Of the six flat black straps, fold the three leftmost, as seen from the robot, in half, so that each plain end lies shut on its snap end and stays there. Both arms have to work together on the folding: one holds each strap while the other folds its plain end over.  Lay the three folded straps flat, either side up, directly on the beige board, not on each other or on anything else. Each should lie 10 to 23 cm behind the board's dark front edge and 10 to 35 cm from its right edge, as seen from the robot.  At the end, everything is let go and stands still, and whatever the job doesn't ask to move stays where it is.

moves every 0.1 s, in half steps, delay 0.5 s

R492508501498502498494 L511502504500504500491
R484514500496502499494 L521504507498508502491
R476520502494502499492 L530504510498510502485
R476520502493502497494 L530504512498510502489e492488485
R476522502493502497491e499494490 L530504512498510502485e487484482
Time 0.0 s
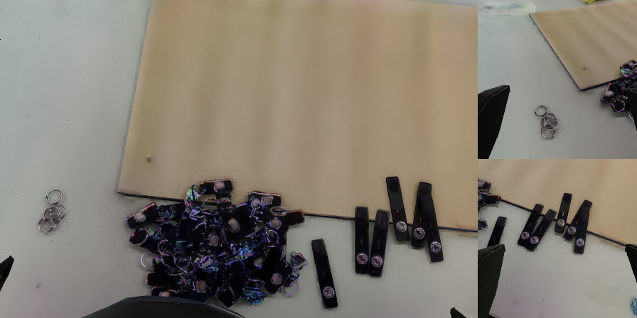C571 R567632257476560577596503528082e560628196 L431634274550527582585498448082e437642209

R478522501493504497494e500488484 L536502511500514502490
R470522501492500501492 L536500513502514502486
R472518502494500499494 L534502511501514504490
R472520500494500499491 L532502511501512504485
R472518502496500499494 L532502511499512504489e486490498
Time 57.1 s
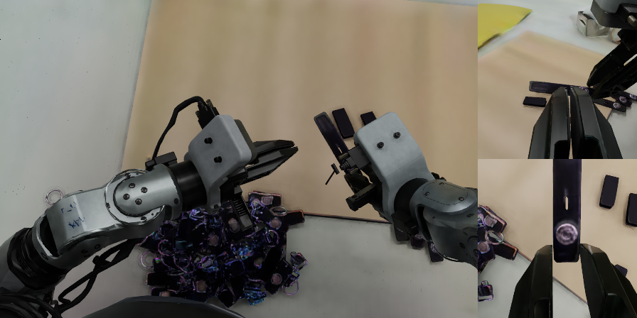C571 R538646295469579552587501549017e570610238 L516628298589521539540501408001e439634260

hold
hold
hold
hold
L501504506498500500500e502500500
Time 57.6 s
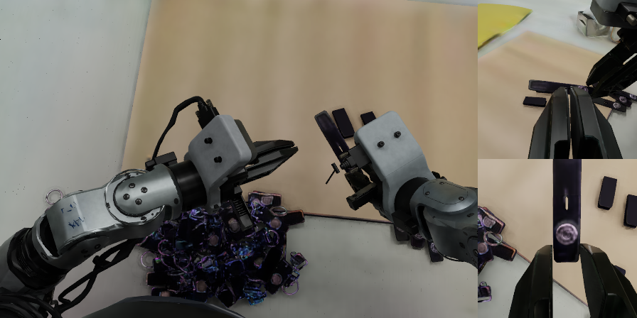C571 R538646296469579553587501549017e570610238 L516628298589521539540501408001e439634260

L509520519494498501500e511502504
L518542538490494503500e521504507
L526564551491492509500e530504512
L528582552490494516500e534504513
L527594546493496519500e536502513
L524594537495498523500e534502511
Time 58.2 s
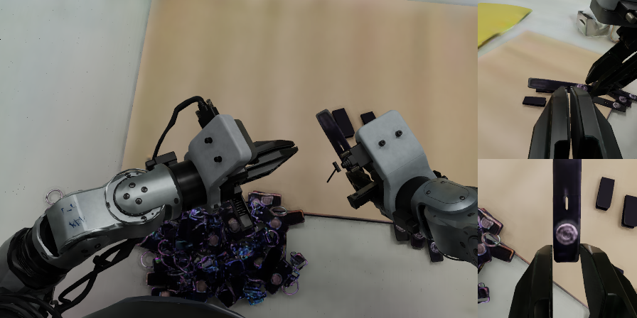C571 R539646296470579553587501549017e570610238 L516628298589522539540500408001e440634260

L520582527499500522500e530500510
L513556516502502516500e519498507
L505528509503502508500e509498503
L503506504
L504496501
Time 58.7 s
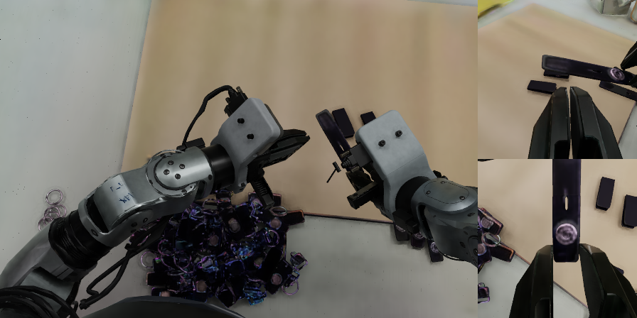C571 R539646296470579553587501549016e570610238 L521644307586532540544496410001e446635262

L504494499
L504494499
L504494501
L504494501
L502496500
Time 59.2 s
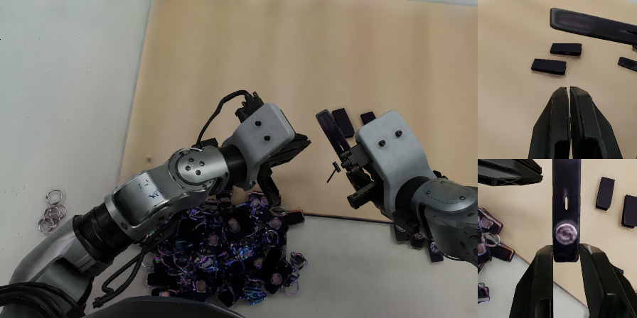C571 R539646296470579553587501549016e570610238 L523654310583540540544499410001e450635263

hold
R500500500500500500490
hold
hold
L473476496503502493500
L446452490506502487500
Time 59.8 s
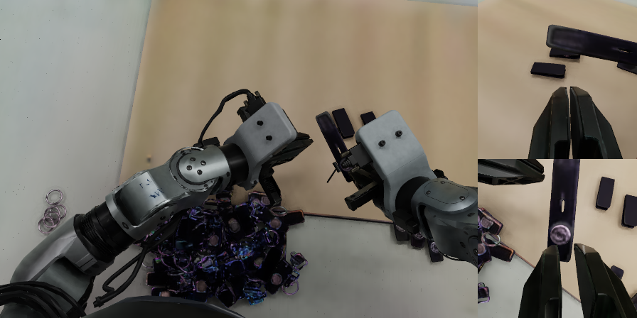C571 R539646296470579553587501549005e570610238 L523653310583539540543500410001e450635263

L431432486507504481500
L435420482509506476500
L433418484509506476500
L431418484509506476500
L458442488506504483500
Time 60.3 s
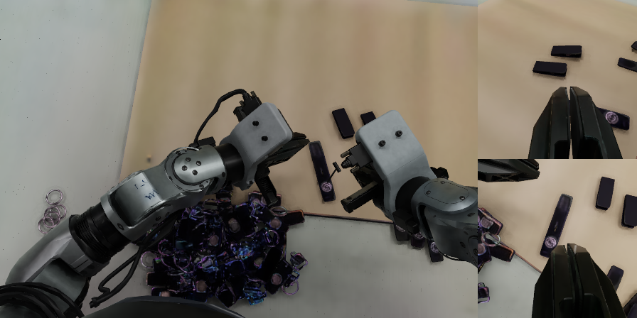C571 R539646296470579553587501549000e570610238 L520652310583538540543501410001e447635262

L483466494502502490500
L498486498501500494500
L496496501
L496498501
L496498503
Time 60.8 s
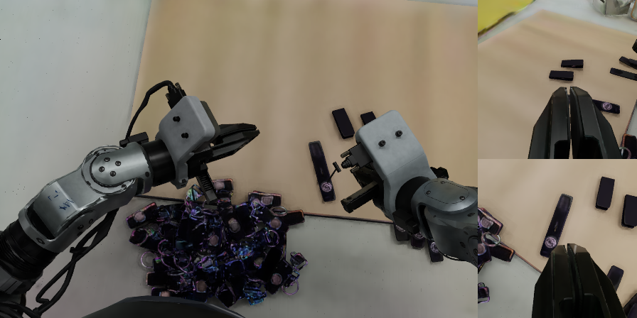C571 R539646296470579553587501549000e570610238 L505638307588525540541501409001e433632256

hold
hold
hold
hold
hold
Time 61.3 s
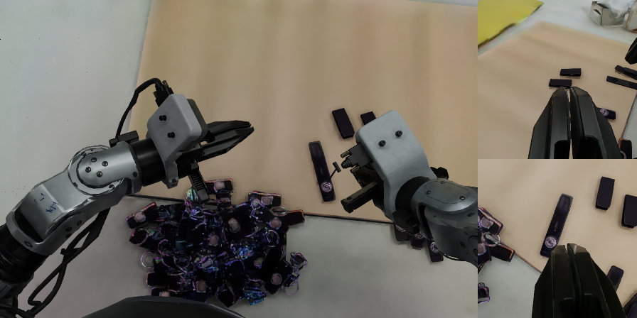C571 R539646296470579553587501549000e570610238 L504635307589521539540501408001e432632255

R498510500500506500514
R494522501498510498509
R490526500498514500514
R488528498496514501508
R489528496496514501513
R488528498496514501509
